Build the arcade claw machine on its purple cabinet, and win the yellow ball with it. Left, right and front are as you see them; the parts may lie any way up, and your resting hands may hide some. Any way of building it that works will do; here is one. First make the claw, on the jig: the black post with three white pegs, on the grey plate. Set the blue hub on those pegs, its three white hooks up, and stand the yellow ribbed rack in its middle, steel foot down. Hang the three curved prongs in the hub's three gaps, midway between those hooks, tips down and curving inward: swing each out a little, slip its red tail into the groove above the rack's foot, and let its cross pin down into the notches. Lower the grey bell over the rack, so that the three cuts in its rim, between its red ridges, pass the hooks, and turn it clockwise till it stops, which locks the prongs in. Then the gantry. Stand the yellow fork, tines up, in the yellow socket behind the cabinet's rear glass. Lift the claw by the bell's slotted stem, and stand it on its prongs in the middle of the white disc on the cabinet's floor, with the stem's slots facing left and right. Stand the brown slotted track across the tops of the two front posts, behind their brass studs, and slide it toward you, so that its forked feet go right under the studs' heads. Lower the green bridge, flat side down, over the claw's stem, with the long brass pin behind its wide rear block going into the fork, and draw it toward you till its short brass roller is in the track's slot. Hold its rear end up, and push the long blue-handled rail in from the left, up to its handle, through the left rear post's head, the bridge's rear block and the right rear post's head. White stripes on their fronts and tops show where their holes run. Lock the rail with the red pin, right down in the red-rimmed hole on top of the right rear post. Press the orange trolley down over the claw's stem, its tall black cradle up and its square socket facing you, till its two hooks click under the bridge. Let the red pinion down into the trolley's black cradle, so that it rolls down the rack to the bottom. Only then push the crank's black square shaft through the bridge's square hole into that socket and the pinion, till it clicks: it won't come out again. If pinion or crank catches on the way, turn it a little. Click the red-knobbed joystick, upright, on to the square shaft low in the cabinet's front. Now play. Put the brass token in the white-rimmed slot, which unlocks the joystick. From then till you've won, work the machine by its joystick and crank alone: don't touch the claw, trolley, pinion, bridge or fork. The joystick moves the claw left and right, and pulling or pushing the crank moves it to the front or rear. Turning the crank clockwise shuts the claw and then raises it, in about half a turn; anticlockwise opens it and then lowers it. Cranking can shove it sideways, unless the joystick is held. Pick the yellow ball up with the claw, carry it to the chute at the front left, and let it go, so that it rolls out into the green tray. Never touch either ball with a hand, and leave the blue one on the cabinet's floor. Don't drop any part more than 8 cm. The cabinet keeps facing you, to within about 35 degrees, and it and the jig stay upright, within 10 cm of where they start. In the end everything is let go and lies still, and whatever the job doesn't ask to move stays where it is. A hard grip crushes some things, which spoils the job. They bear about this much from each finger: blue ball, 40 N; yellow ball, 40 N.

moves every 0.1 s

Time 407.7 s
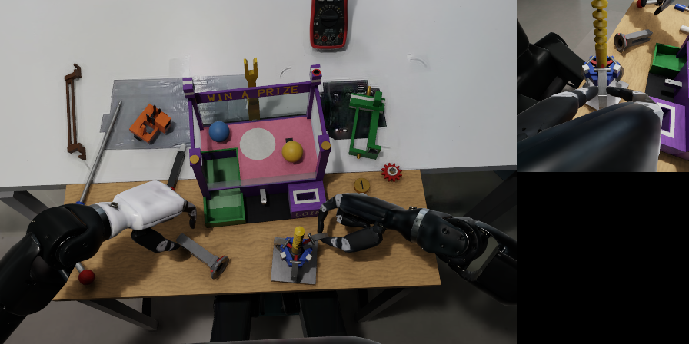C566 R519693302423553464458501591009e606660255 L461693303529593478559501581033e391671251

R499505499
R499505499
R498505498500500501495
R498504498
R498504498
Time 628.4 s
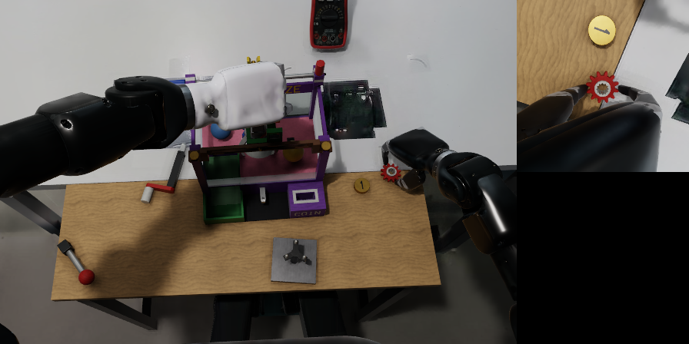C566 R557713340483598494460498592038e592669262 L495650341511580559599487499038e425590280

R501491501 L503492504499497498480
R500481502 L506484507497493496480
R494469506504498498490 L506469510495489493490
R488459510510496496490 L505457511494488491500
R475453514518491492490 L499447509492487489500
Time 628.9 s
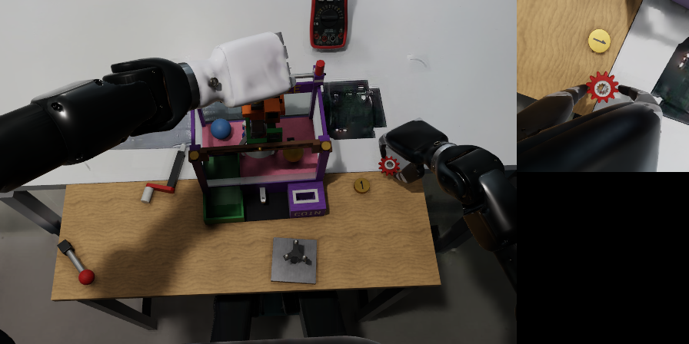C566 R554705340486599497457496590038e593667263 L497642344510584553597479515022e427587279

R466452517523489488490 L492443505490487489500
R460450515525488489490 L482443502488488489500
R460447513526489492490 L475446499487490488500
R462446509526490494490 L464466499487491489500e469502490
R464446506526491494490 L457485501486491490500e465512494
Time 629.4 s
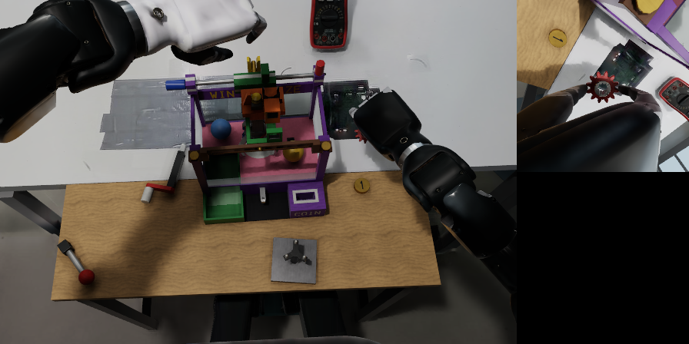C566 R539680346502591541439469572038e591664268 L487619343520592533585467541022e418582273

R465445507527492495490 L454507502484491491500
R465445508528492496490 L453520504484491493500
R465446510529492496490 L454529503484491494500
R465448512531491495490 L454535502483491493500e463551504
R460453511531489493490 L454538499484491493500e465552501
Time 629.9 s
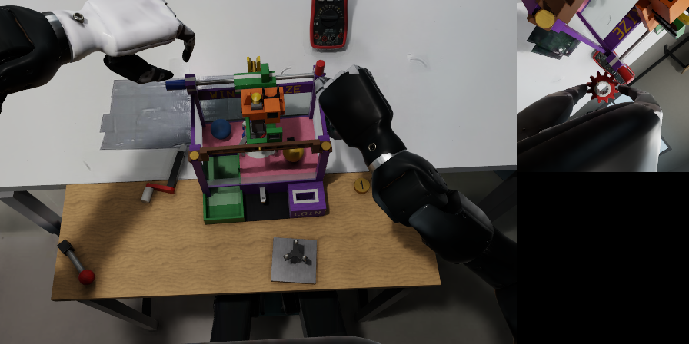C566 R523655351501559581426446540038e586663272 L466630342527596510574473562021e402597273

R457459509531487491490 L454539497484491493500
R452468503529486488490 L455541495485491494500
R450474498527485487490 L457541493485491495500e476540491
R457487495520487489490 L463545491485491495500
R467498495514490491490 L468548492486490495500
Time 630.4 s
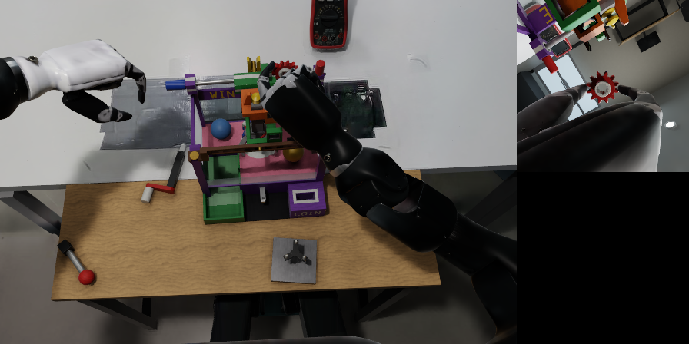C566 R503644351487520597411454498038e579662276 L447650339536593490562485577021e391616270

R482510497507494495490 L478553494487489496500
R493517498503498499490e493515494 L486555496489487497500
R499511499e495514494 L495559496490487497500e493538494
R499507499 L499560495491487498500e495541495
L502559495493487498500
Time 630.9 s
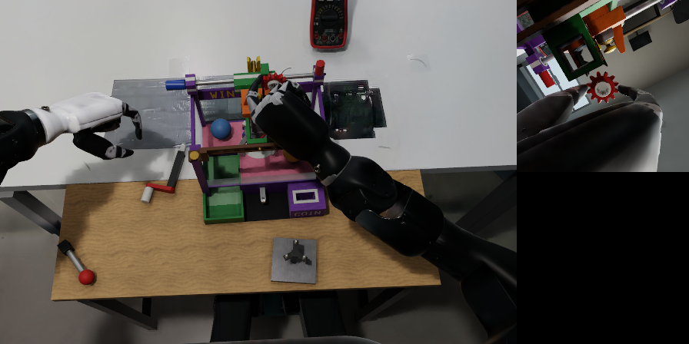C566 R500650350485517597410456494038e577665275 L442677337543589483542497591021e387631266

R499497500 L504558494494487498500
R499497500 L502556492495487499500
R499498500 L500555491495487500500
L500546492497491500500
L500538493498495500500
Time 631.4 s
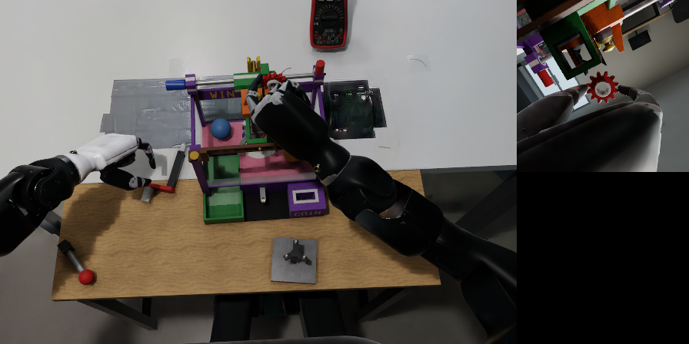C566 R499649350484516597411456493037e576665275 L443701334548587486523503597021e387644264

L501528496
L502522499e505519498
L501512500e503513498
L501505500
hold
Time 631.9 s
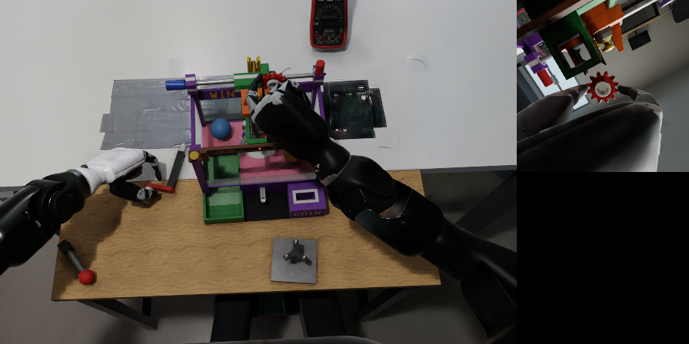C566 R499649350484516597411456493037e576665275 L443709333548587486522504598021e388650263

L499499502
L499499502
L499498502
L500499502
hold
hold
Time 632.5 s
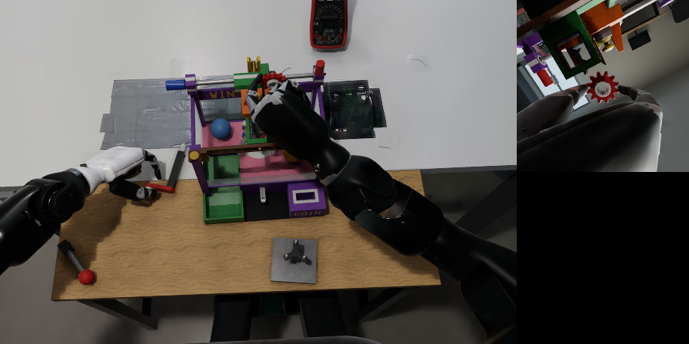C566 R499649350484516597410456493037e576666275 L443709333548587486521504598021e389650263

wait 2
R499502500
R499504500
R498507500
R499508499500501500490
R499509499
R500511499
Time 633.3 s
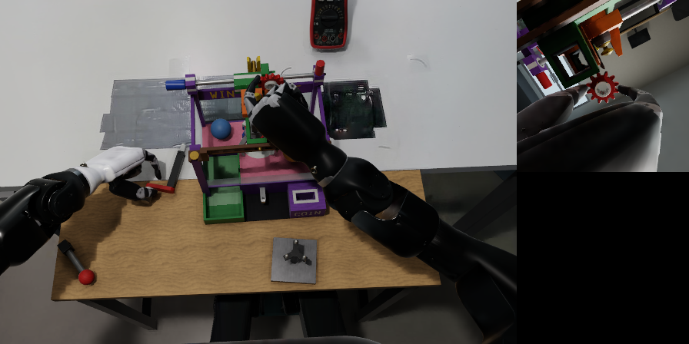C566 R499650350485515598410456493037e575667275 L443709333548587486521504598021e389650263

R501512500e496511494
R500511500e495512493
R500513500
R500515499
R500512499498500499469
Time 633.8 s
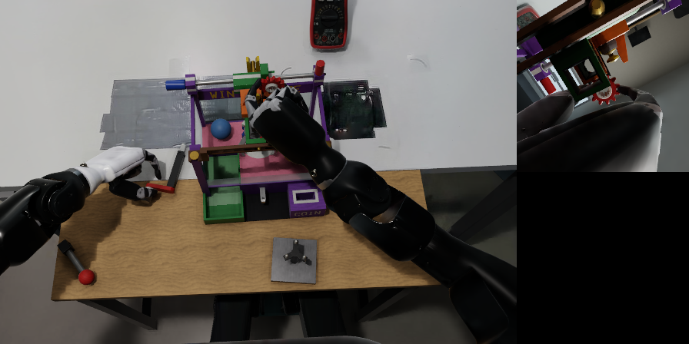C566 R499652350485514598411455493036e574670273 L443709333548587486521504598021e389650263

R500509499498500499469
R500500500500500500469
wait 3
R500499500
R501496500499500499490
R501496500
R500499498497500499490
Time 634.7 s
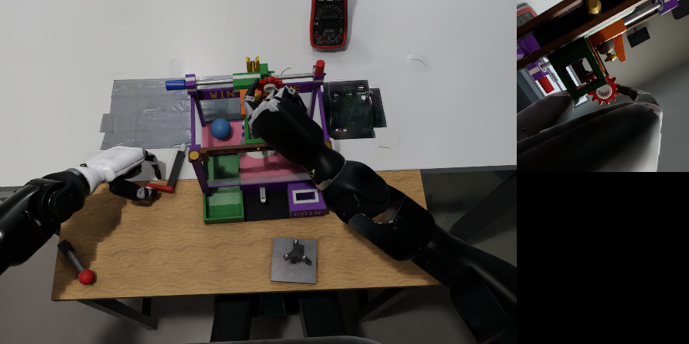C566 R498652350485514598411456492036e574670273 L443709333548587486521504598021e389650263

R499502498495500498490
R500504498497500498490
R500505499
R500506499
R500507500
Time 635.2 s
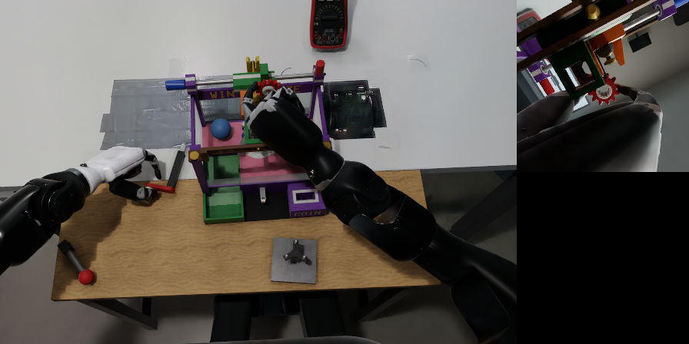C566 R498653349485517597410457494036e574669274 L443709333548587486521504598021e389650263

R501508500
R501509500
R502508500
R501506500
R500503499
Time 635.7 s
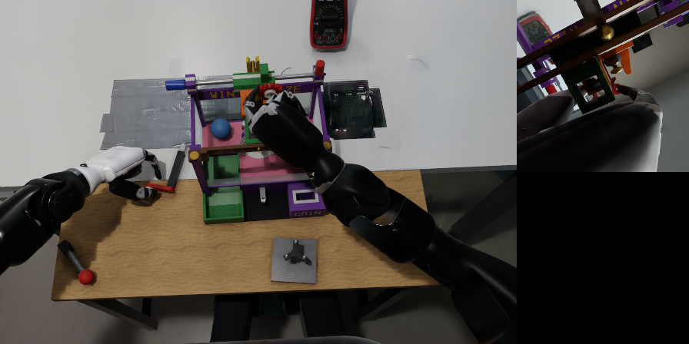C566 R498656350485518597410458494036e574670273 L443709333548587486521504598021e389650263

hold
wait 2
R500501500500500500517
R500501499500500500517
R500500499500500500514
R501500500500500500505
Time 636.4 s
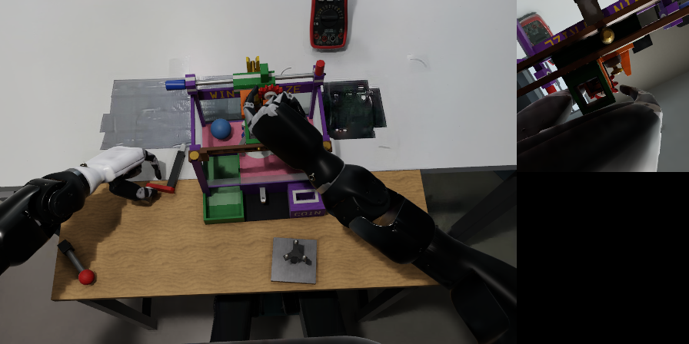C566 R498656349485518597409458494041e575670273 L443709333548587486521504598021e389650263

R502494499
R503489498
R505477494
R508467490
R507473494
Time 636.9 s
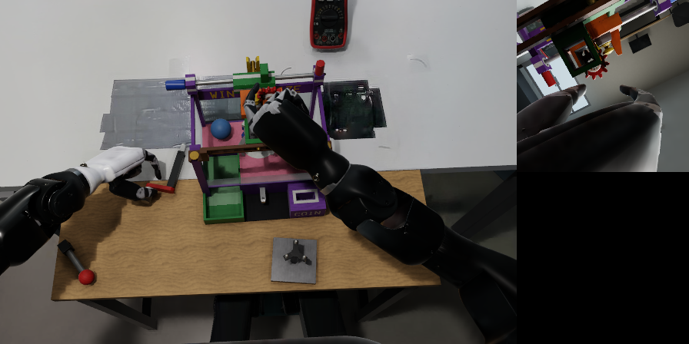C566 R499648346484518597410457493041e577668273 L443709333548587486521504598021e389650263

R504488499
R502499501
hold
R501502501
R501502501
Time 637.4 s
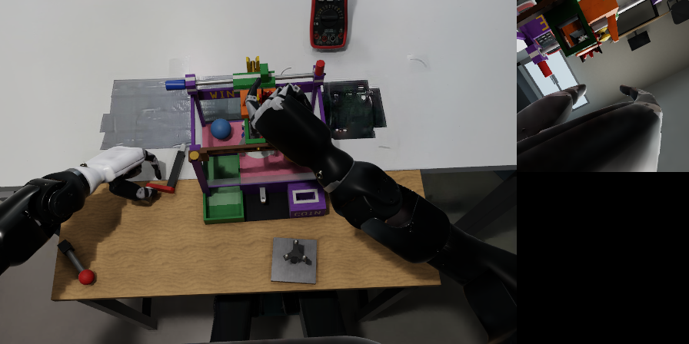C566 R500646346484517597410457493041e578666274 L443709333548587486521504598021e389650263

hold
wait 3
L501502499
L501505499
L502507499
L502507500
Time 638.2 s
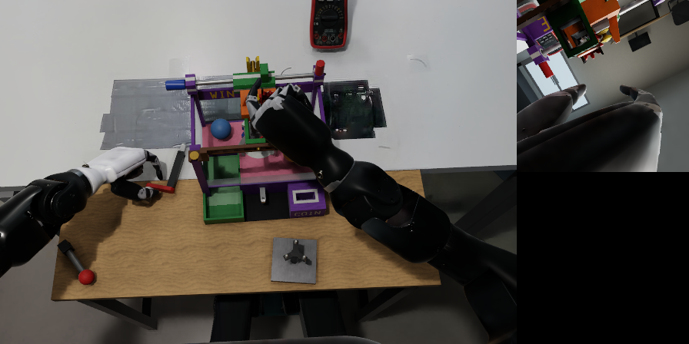C566 R500646346484518597410457493042e578666274 L444710334548587486521504598021e389651264

L501507499500499500500
L501508499
L501509499
L501508500
L500506500
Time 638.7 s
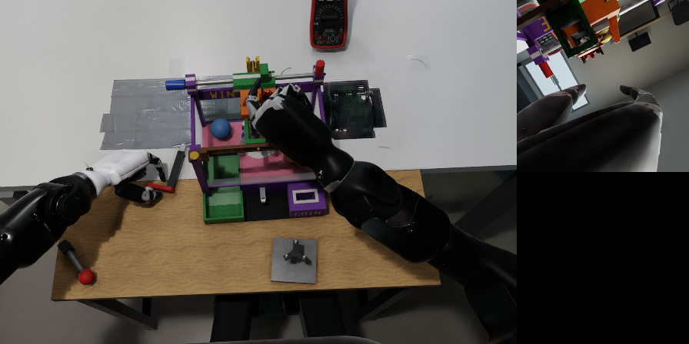C566 R500646346484518597410457493042e578666274 L445713334548587487521503598021e390653264

L499505500
L499505499
L500504499
L500503499
hold
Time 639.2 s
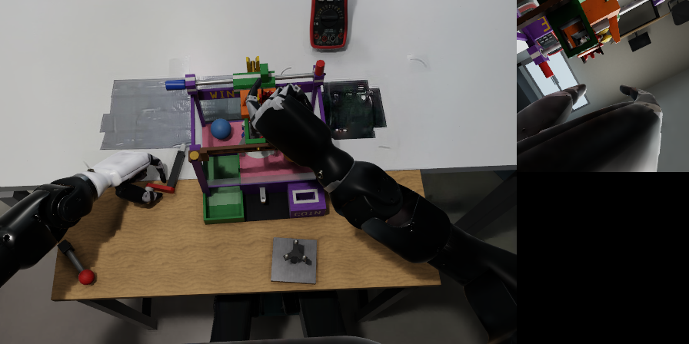C566 R500646346484518597410457493042e578666274 L445714334548587487521503598021e390654264

hold
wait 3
L499500499500499499480
L498500498500500499480
L498500498
hold
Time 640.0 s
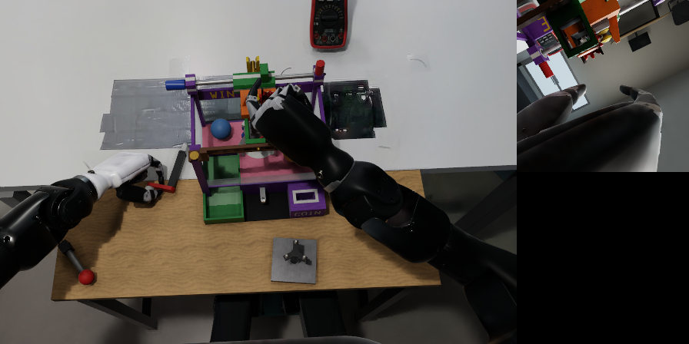C566 R500646346484518597410457493042e578666274 L445714333549586487521503598006e390654263

hold
hold
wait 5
R500502489500498501489 L498490500
R499505479500496501489 L497480500
R498506464500493503495 L496465496
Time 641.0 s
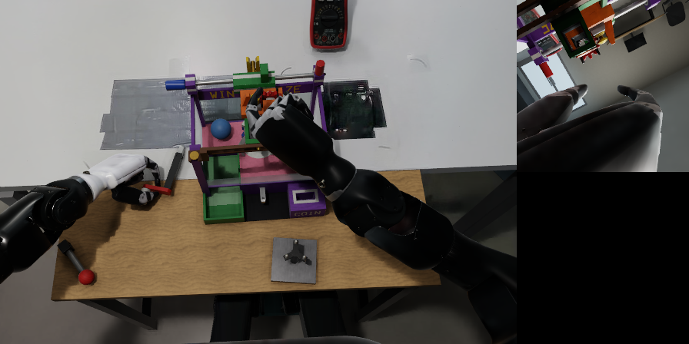C566 R499646341480517597411456489037e580668272 L443711331549586486521505598006e388651262

R497507454500491504500 L498454493501500499499
R496508445501490505500 L502446484502502494499
R496509442502491505500 L506445476502504489499
R496509443502492506500 L506446471502505488499
R496508446502493506500 L505447470502506488499
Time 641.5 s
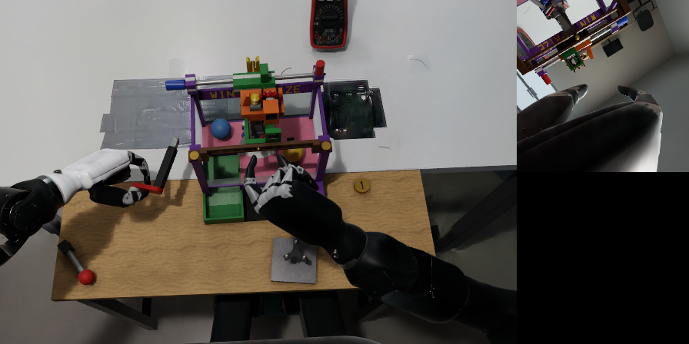C566 R497649315464512593417450474037e586676261 L445687321560578485525499597006e378640254

R497507456502495505500 L504448467503508489499
R498506465501497505500e499521474 L503449466505509491499
R499504475501498504500e497519478 L509448471506509492499e487487480
R498503479501498503500 L516447478507509492499e493490488
R498501487 L532458499507508490499
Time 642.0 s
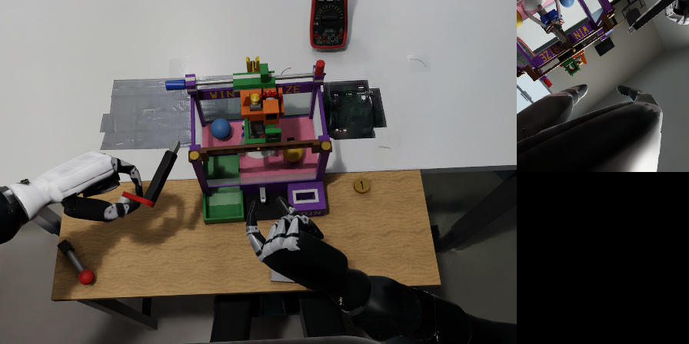C566 R497651301460508591421447470037e587683252 L450663309569570482537487592006e373634246

R498500494 L545471516506507490499
R499499498 L558485515506506487499
R499499498 L564495505507506485499
R499499498 L562504493507504483499
R499499498 L560507485507503480499
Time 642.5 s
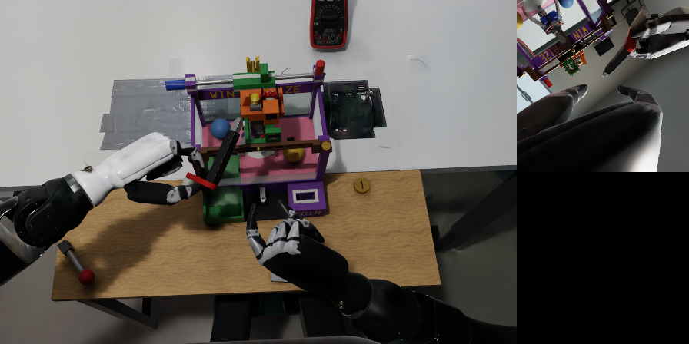C566 R497651301460508591421446470037e587683251 L476658313583554485538466586006e383647257

R499499499 L549503483506498479499e526557502
L540498484505495478499e526556495
L526492488504488475499
L516490491503483474499
L508495493501489484499
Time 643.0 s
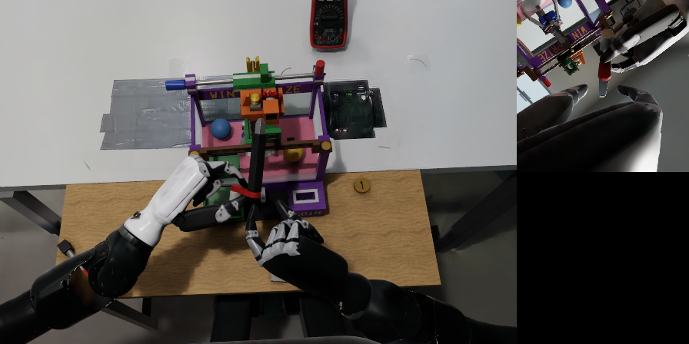C566 R497651300459507591421446469037e587683251 L490657308598521505507448585006e394671255

L505499495499498494499
L501498500
L501497501
L501497501
L501497500
L500498500
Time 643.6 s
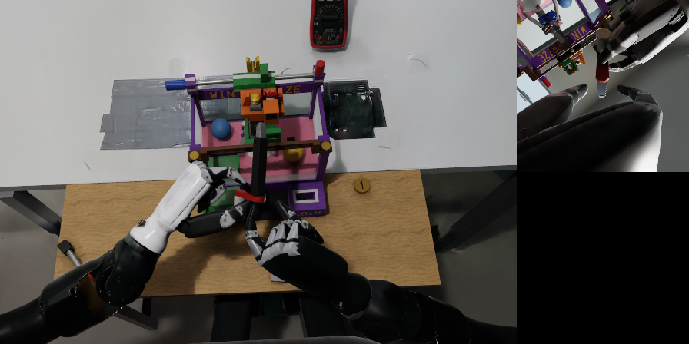C566 R497651300459507591421446469036e587683251 L491657307598518506505448585006e395674253

hold
hold
R498503503499500503500
R496505506499499505500
R496507508498499505500
R497506506498500503500
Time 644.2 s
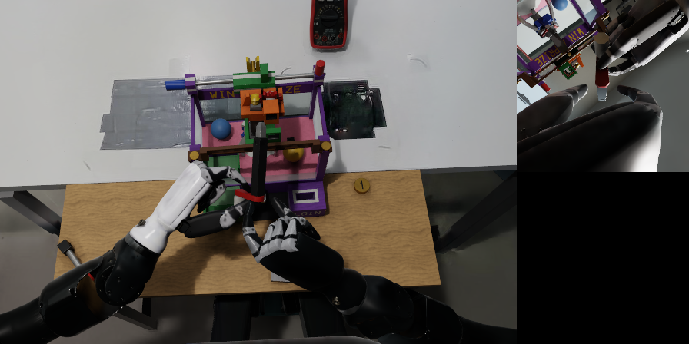C566 R495652302458505591424443468036e585685250 L491657307598518506505448585006e395674253

R498503506e491508496
R497501507e491507497
R497501508
R497501507499500501500
R498501505
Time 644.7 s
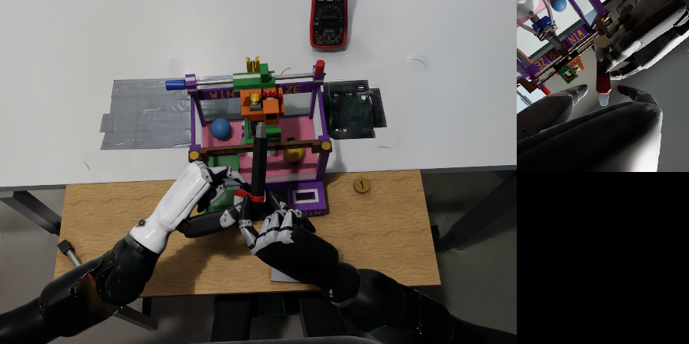C566 R494653305458506591425442469036e582687250 L491657307598518506505448585006e395674253

R499500502
hold
hold
hold
R501502502499499502466
R501503504499499502466
